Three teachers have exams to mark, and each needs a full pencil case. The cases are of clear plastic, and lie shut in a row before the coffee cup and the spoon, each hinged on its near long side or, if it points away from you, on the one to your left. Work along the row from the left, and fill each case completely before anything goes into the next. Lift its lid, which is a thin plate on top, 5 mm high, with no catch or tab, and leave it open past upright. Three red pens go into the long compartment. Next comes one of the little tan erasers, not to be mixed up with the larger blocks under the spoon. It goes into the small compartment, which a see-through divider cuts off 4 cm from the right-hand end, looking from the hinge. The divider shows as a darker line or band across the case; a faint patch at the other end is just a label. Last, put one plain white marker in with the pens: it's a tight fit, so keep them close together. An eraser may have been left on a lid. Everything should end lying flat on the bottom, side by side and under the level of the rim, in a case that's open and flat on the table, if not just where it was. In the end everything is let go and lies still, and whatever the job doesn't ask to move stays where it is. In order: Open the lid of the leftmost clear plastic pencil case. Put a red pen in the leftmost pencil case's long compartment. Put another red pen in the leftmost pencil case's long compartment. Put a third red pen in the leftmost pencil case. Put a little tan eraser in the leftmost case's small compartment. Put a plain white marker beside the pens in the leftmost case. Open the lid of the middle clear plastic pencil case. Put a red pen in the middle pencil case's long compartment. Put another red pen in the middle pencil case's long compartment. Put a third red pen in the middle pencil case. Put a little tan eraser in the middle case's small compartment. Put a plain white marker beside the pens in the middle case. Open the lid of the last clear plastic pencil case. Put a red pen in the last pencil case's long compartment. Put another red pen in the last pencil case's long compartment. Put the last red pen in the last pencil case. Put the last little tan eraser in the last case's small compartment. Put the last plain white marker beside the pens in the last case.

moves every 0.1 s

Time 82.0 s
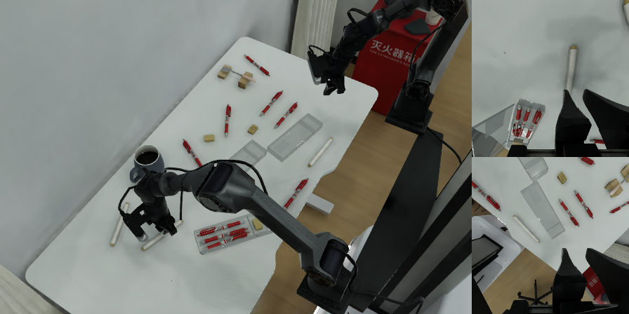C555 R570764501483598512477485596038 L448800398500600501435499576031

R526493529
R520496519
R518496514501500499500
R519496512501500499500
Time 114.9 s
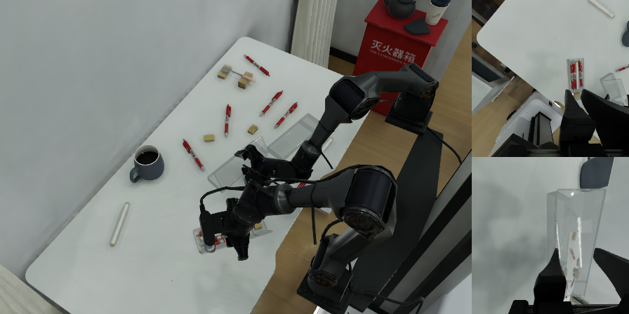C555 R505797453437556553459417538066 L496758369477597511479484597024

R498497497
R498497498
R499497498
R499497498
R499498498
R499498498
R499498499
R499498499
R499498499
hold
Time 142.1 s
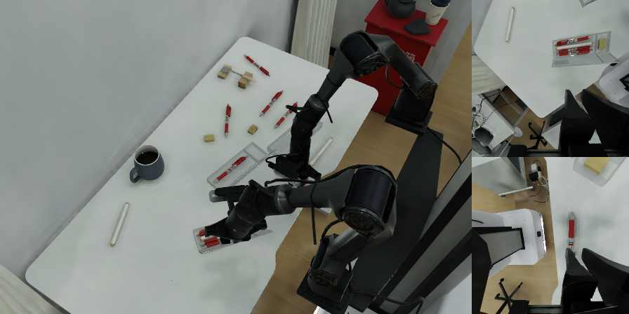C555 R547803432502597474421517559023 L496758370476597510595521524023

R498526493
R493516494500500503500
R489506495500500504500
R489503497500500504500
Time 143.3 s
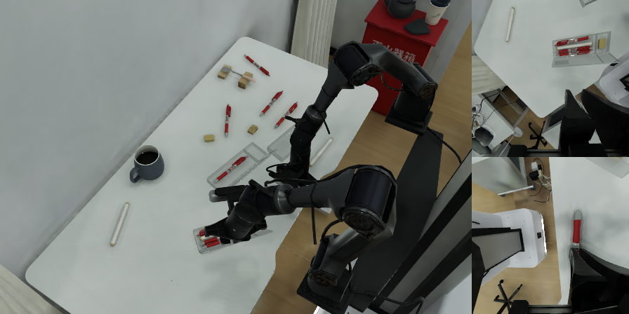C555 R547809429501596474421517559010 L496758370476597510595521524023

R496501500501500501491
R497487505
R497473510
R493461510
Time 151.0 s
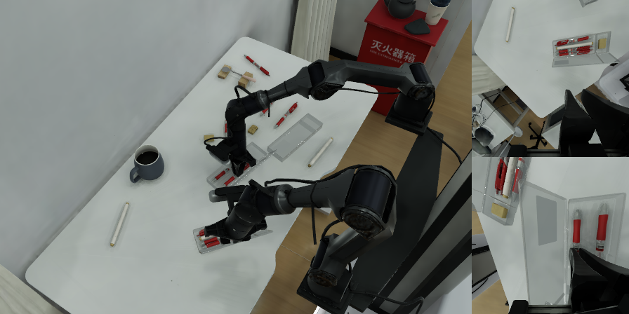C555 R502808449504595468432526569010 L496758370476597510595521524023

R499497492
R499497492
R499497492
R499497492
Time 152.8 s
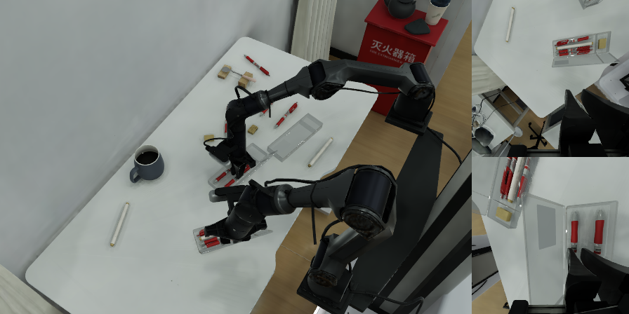C555 R502807447502594467431525568019 L496758370476597510595521524023

R502485506
R500475508
R502470514500501501500
R506469520500500502500
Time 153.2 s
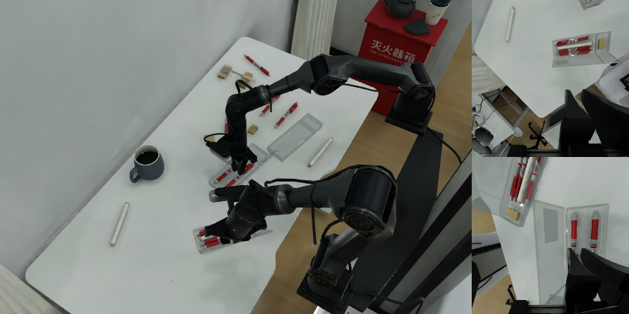C555 R504800448504594467431527567019 L496758370476597510595521524023

R512477530
R514484536501499504500
R517490539501499504500
R518493539500498505500
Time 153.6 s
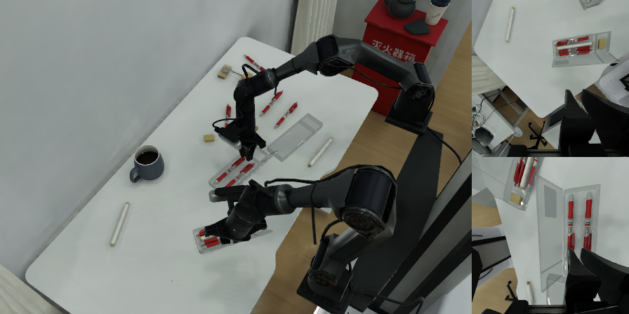C555 R510795458503594467430526566019 L496758370476597510595521524023

R518494539500498505506
R518494539500498505506
R519494539500498504500
R520494538500498504500
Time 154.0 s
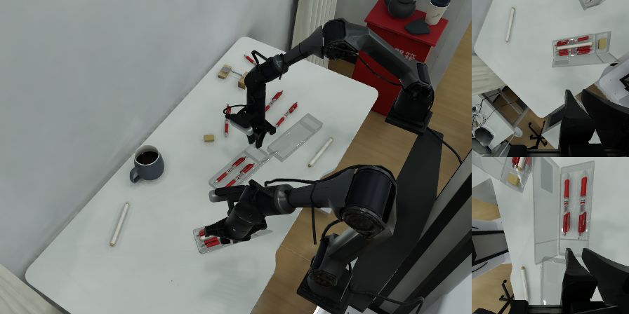C555 R517794469501594467427523565024 L496758370476597510595521524023

R520495538501498504500
R520496539501498504500
R520499539501498504500
R521501539500498504500
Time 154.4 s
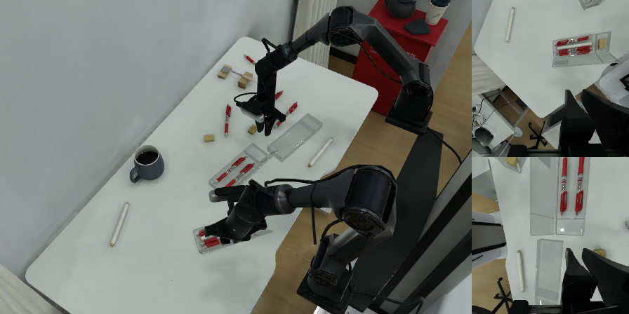C555 R524793481499594467425521563024 L496758370476597510595521524023

R521502538500497504500
R522503538500497503500
R522504538501498503500
R523504538501498503500
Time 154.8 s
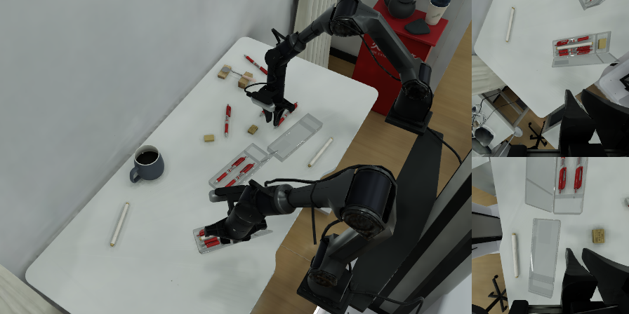C555 R532795493497594466423519561024 L496758370476597510595521524023

R522504538501498504500
R521504536501498503500
R515503526501498503500
R513503521
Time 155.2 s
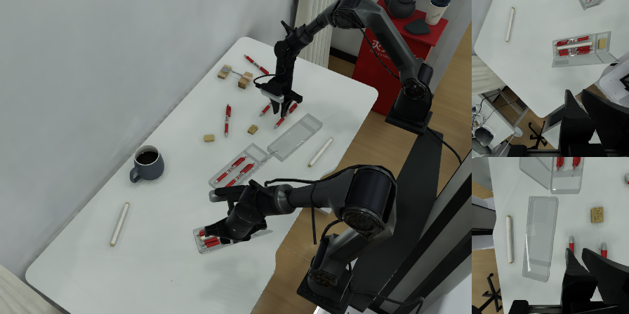C555 R538797503495594467421517559024 L496758370476597510595521524023

R513505519
R513505518500499501500
R511505515
R510506512
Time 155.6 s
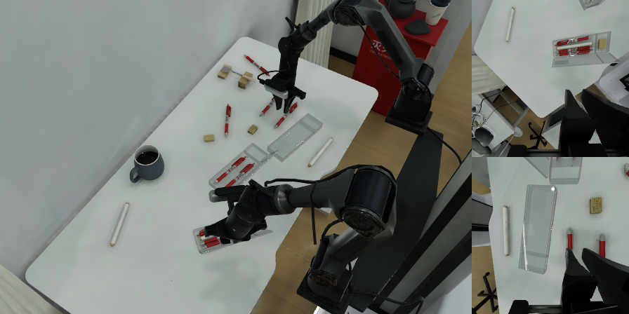C555 R540797507494594467420515558024 L496758370476597510595521524023

R510507510500499500500
R510507509
R510508508
R510508508
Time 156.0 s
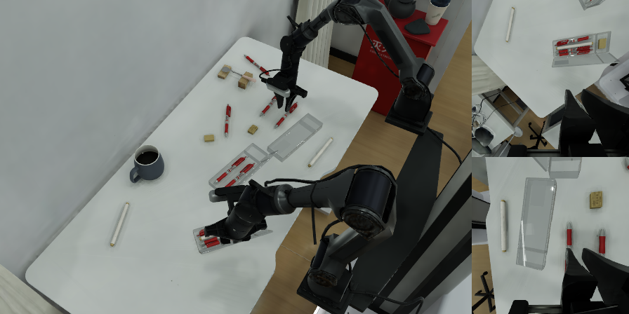C555 R542798510493594467420514558024 L496758370476597510595521524023

R510508508
R510507507
R508505505
R506504503
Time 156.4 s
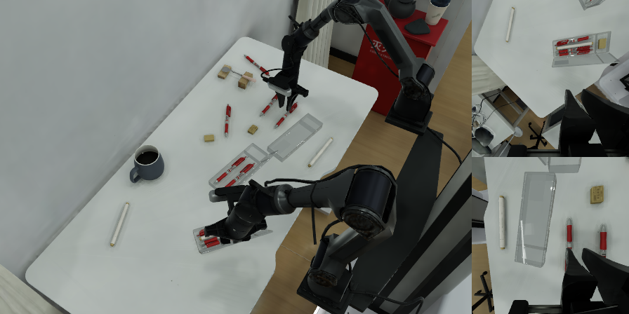C555 R543799512493594467420514558024 L496758370476597510595521524023

R506504501
R506504501
R506504501
R505503501
R503502501
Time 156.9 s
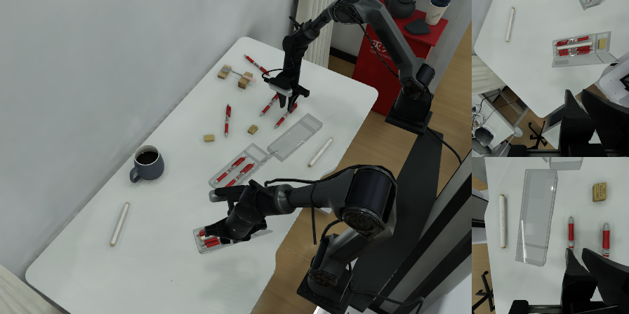C555 R544800512494594467420515558024 L496758370476597510595521524023

hold
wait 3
R498513497500499501500
R496526495
R496525495
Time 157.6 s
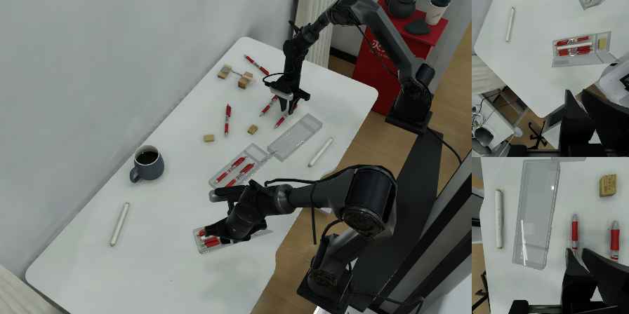C555 R545805511495594467420516557024 L496758370476597510595521524023

R494517497
R490507499
R490502499
R491501499
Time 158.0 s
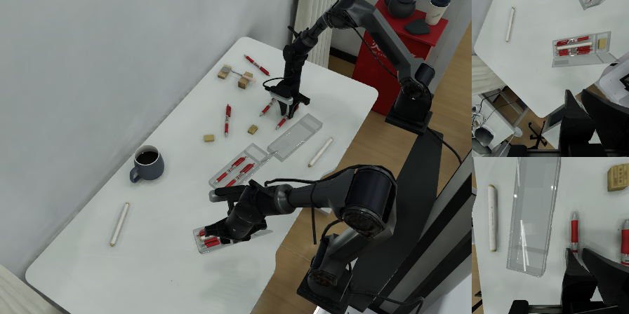C555 R545809511495594466420516558024 L496758370476597510595521524023

R492502499
R492502499
R492502499
R492502499500499501476
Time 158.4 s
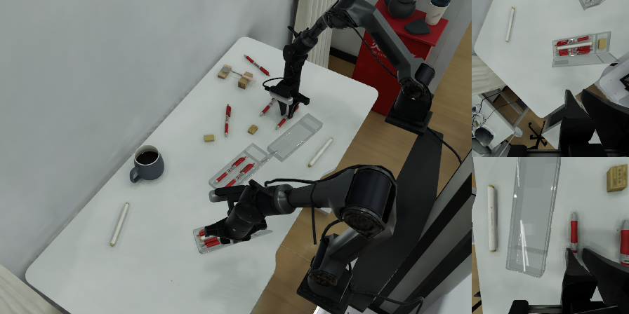C555 R545809511494594467420515558017 L496758370476597510595521524024

R493502499500499501476
R496501498500499500490
R498501498500500500491
R499501498500500500491
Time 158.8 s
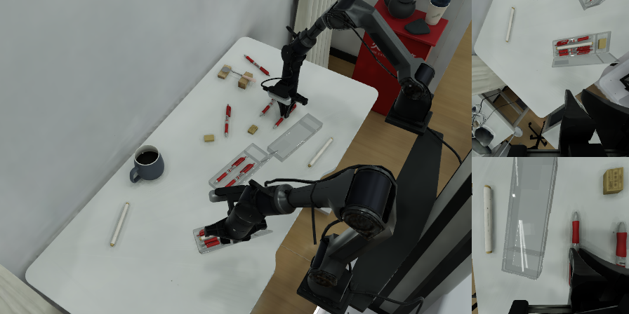C555 R543809511494594467419515557010 L496758370476597510595521524024

R500488497
R500475495499500499491
R491471486499501498491
R483469478498502499491
R478476471498502498491
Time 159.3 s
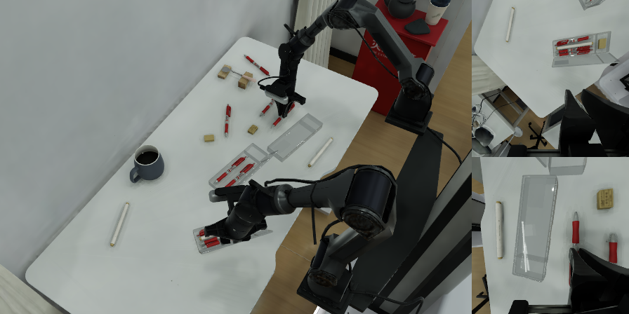C555 R540803505495594466420517558010 L496758370476597510595521524024

R475480469498502498491
R473482469498503498491
R472483469498503498491
R473484469498503498491
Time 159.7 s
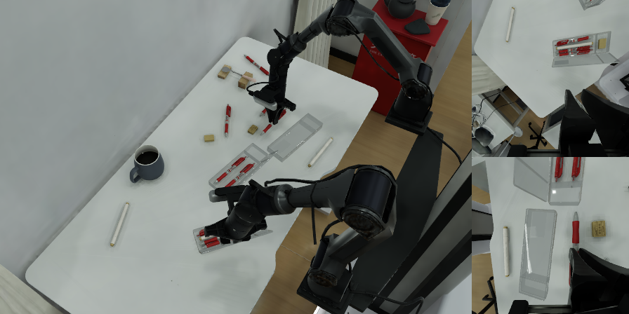C555 R531799495495593464422519560010 L496758370476597510595521524024

R474485469498503498491
R475487468498503498491
R475488468498503498491
R474490468498503497491
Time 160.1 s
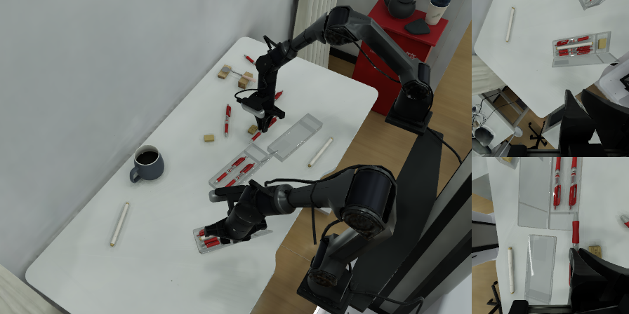C555 R522797484496593463424521562010 L496758370476597510595521524024

R474492468498503497491
R475493468498503497491
R475495469498502497491
R475495469499502497491
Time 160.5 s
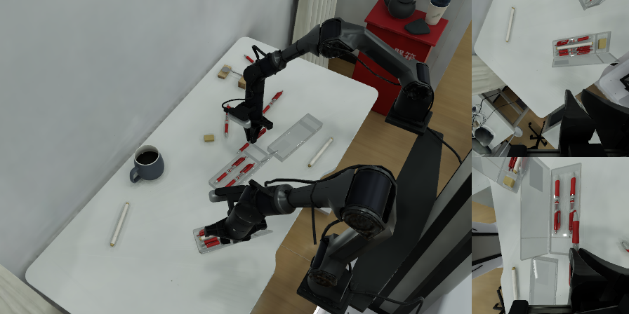C555 R513796474496592460427525564010 L496758370476597510595521524024

R475496469499502497491
R475495469499503497491
R476495471499503498491
R484495481
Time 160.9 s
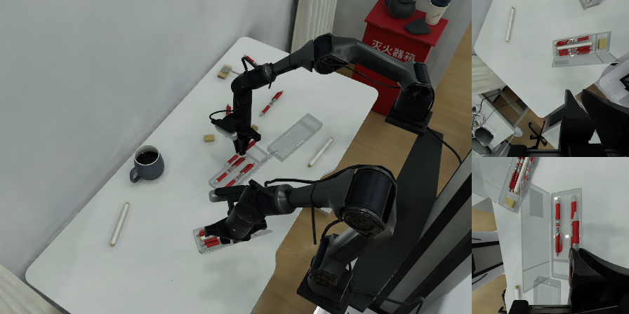C555 R504797461497591459430528566010 L496758370476597510595521524024

R487496485500501498491
R488497487500501498491
R488496488
R492495491
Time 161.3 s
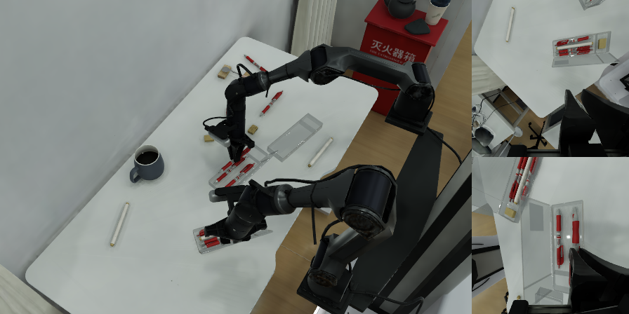C555 R500798457498591458431529566010 L496758370476597510595521524024

R493496493500501499491
R493496495
R494496495
R495496495
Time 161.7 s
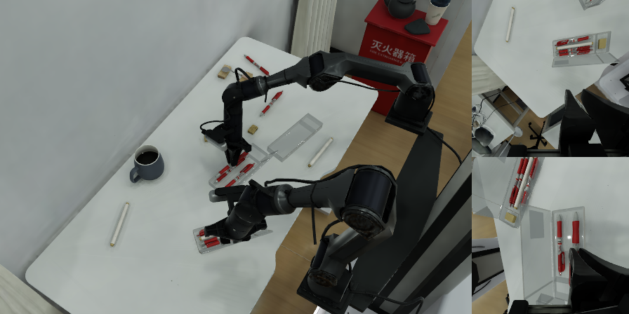C555 R498799453499590457432530567010 L496758370476597510595521524024

R495496495
R494496496
R495495498
R497494500
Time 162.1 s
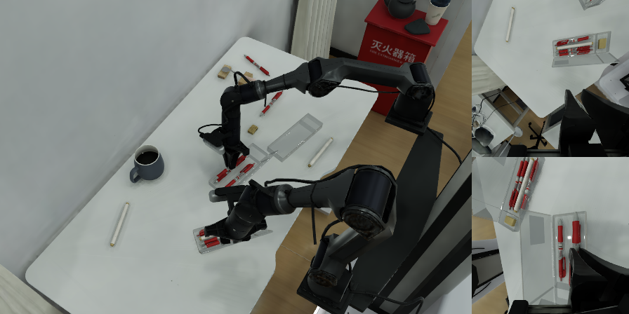C555 R496800451499590457432531567010 L496758370476597510595521524024

R498493502
R498493503
R498493503
R499493503
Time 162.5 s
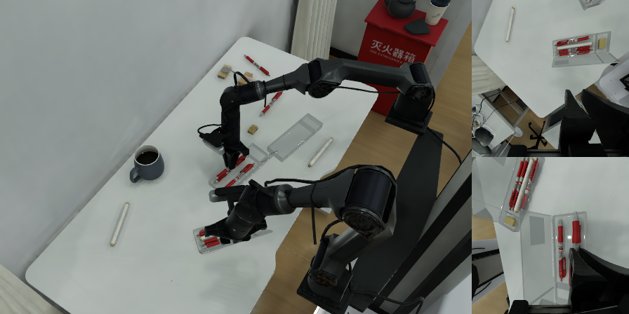C555 R496800451499590457432531567010 L496758370476597510595521524024

R499494503
R498494502
R498495501
R498495501
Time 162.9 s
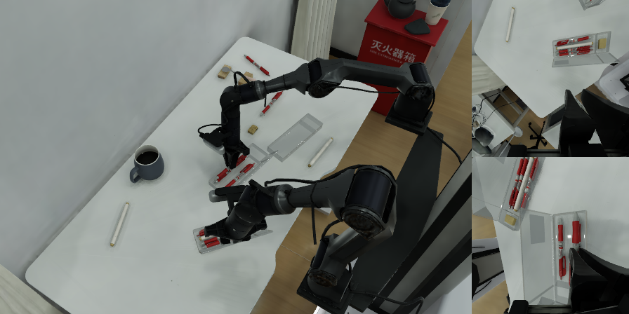C555 R497800451500591458432531567010 L496758370476597510595521524024

R498496501
R498497501
hold
R500502501
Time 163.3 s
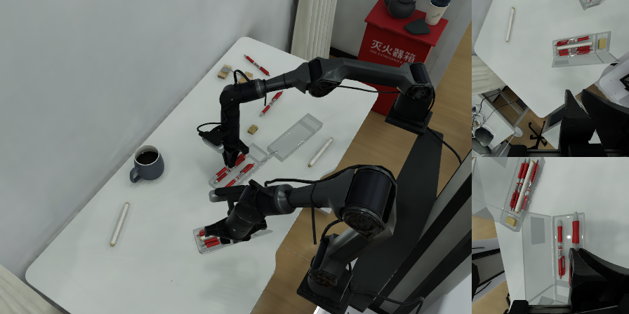C555 R496798451499591458432530567010 L496758370476597510595521524024

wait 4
R501502500
R502502500
R502502500
R505505500499499499491
R507508501499498500491
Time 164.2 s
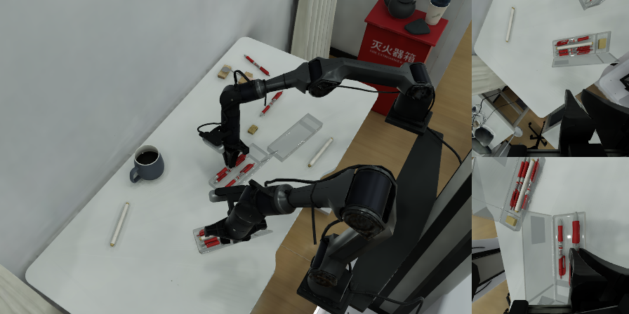C555 R496799451499591458432530567010 L496758370476597510595521524024

R506510499
R501509497
R497508496
R497508495
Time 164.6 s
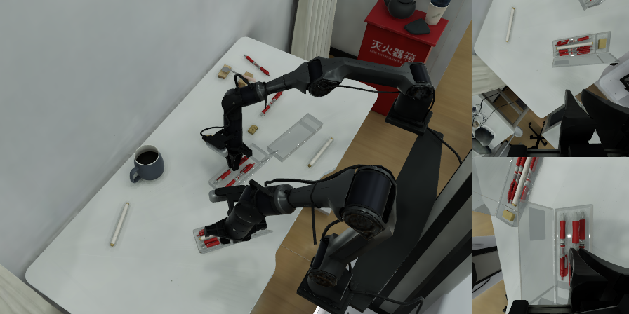C555 R499803451501591458431530565010 L496758370476597510595521524024

R499511495
R500510496
R501510496
R500508495
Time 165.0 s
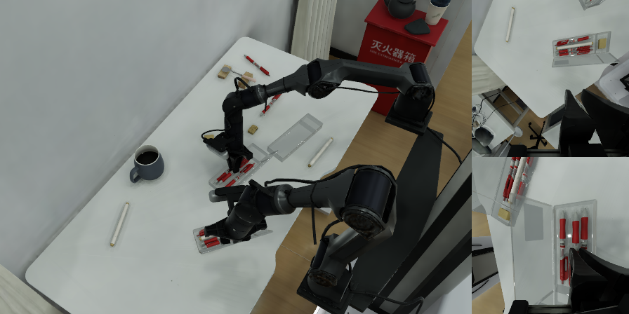C555 R499806451501591458431531565010 L496758370476597510595521524024

R498504495
R497502495
R498501495
R500500493
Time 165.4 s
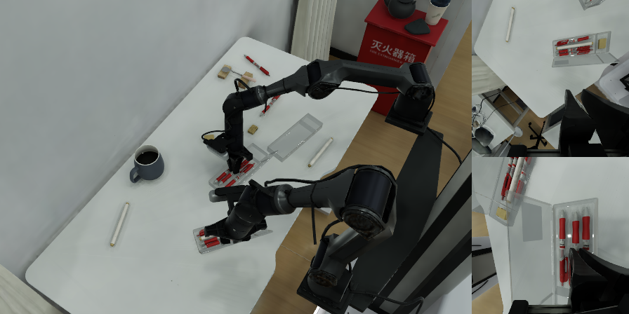C555 R499808451501591458431531566010 L496758370476597510595521524024

R501498491
R503497489
R502496490
R500497492
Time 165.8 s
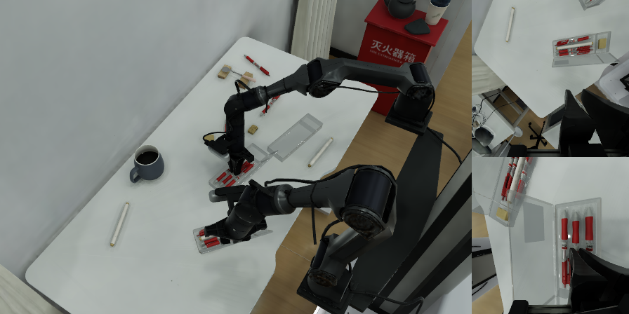C555 R500808450500591458431530566010 L496758370476597510595521524024

R499497494
R499496495
R499496494
R499497494
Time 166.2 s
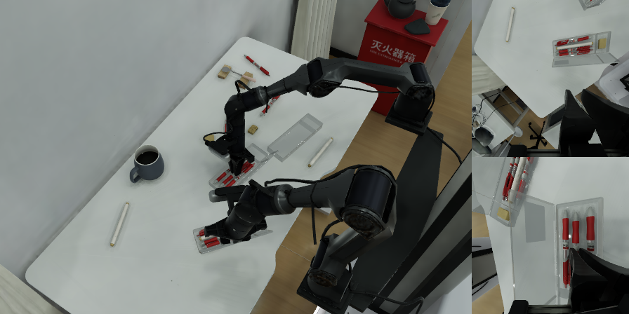C555 R501808450501591458431531566010 L496758370476597510595521524024

R498497495
R498497497
R499497499
hold
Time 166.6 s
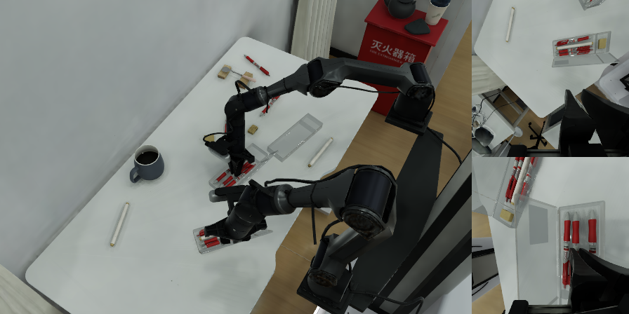C555 R500807449500590457431531565010 L496758370476597510595521524024

hold
hold
hold
R500501500500500500514
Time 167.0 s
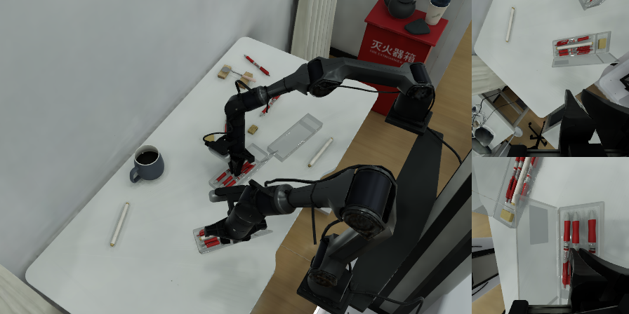C555 R500807449500590457431531565011 L496758370476597510595521524024

R500501500500500500507
hold
hold
hold
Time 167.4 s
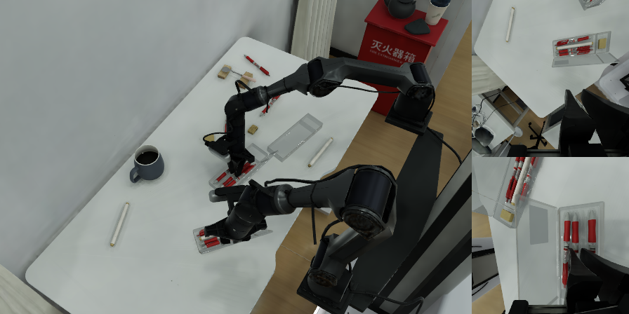C555 R500807449500590457431531565017 L496758370476597510595521524024

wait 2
R501497503
R501493506500500499500
R501484508
R500476510
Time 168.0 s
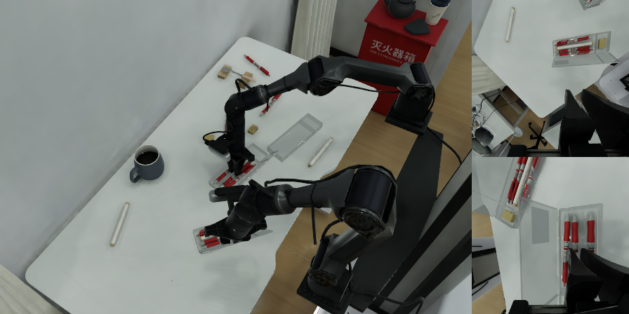C555 R500804449499590457430530565017 L496758370476597510595521524024

R502472514502504498500
R504472519503509496500
R508480525506515493506
R510487529507519491506
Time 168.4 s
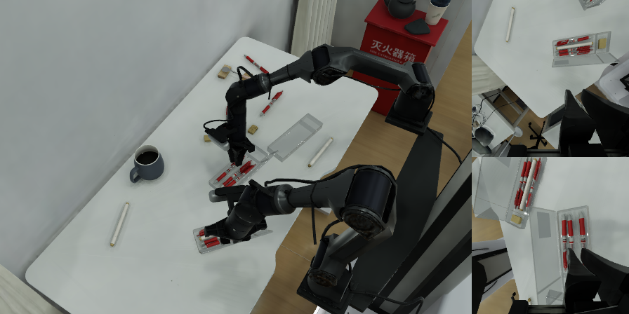C555 R501795452499591460438531572021 L496758370476597510595521524024

R510494531508522490512
R509498532508523491510
R508499532508523492513
R508499533509523492509
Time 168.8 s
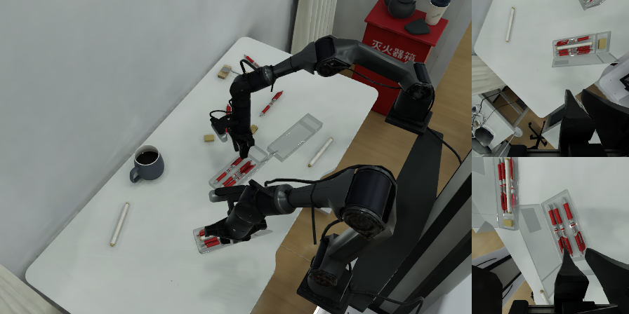C555 R505794460501594467460531587037 L496758370476597510595521524024

R508499533509523493512
R508499532509523493509
R508500532509524494510
R509501532508524495506
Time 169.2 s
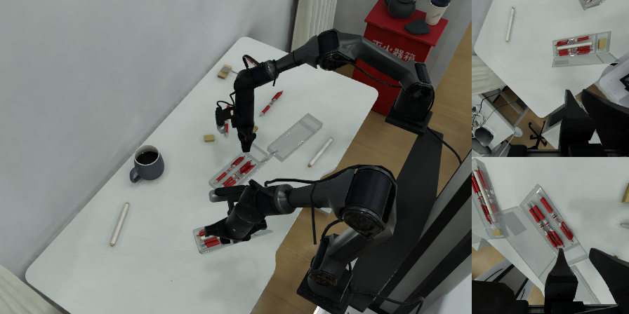C555 R508794468501597475486525596051 L496758370476597510595521524024

R509502533508524495500
R508503533508524496500
R508504533509524496500
R509504532509524496500
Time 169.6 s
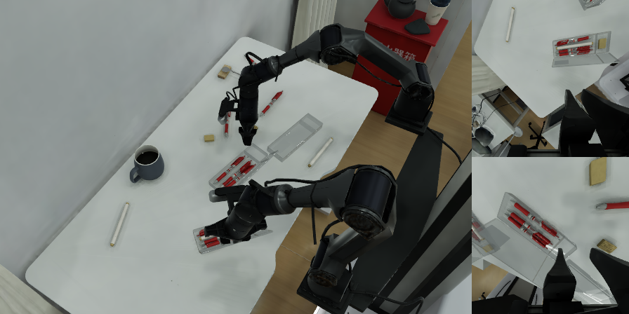C555 R510795477501599483512516598052 L496758370476597510595521524024

R509504532509524497500
R509504532509524498500
R508505531508522498500
R507505529507520499500
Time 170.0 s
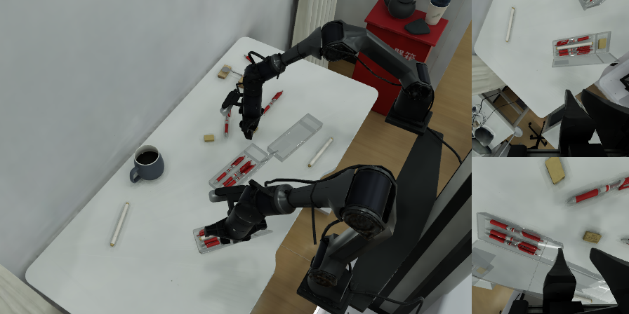C555 R513797483501600491534508594052 L496758370476597510595521524024

R506504524506516499500
R505505521505513500500
R503505517504509500500
R503505516504508500500
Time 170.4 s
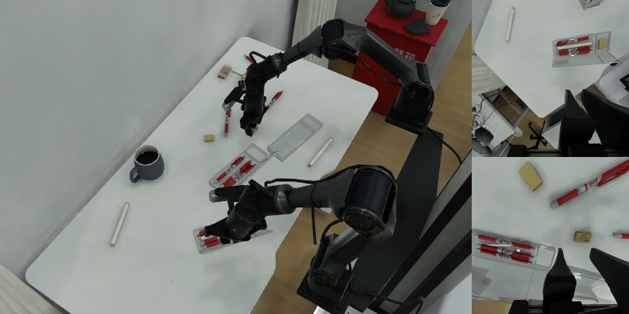C555 R515798489500600496548504587052 L496758370476597510595521524024

R503505515504507499500
R505506515504507499500
R505507514503507499500
R506508513503506499500
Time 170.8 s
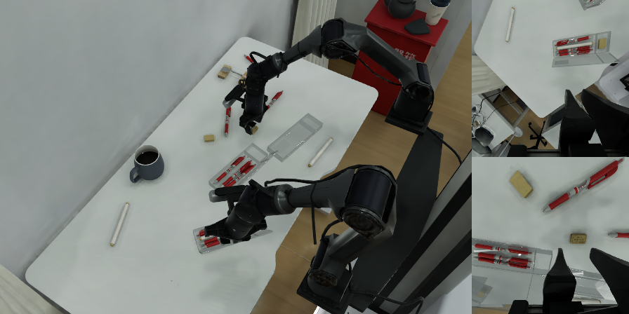C555 R515799491500600498554502584052 L496758370476597510595521524024

R505507511502504499500
R505506509
R504505508
R504505507
R504505507
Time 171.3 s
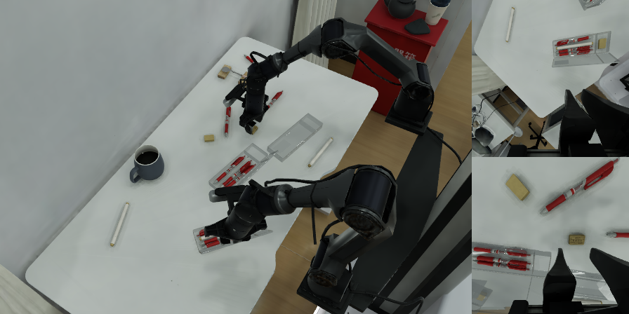C555 R515799492499600499556502583052 L496758370476597510595521524024

R504505507
R504504506
R503503504
R502502501
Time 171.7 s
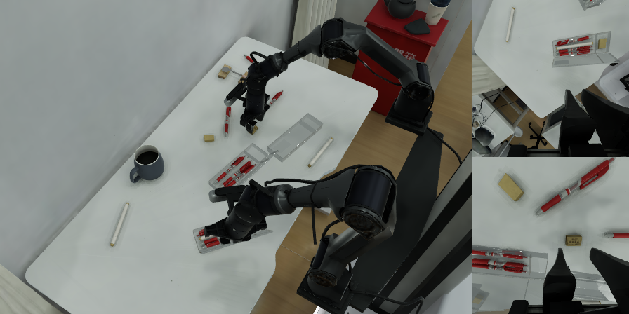C555 R516800493500600500556500583052 L496758370476597510595521524024

R501501500
hold
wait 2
R497512504
R495525507500499500500
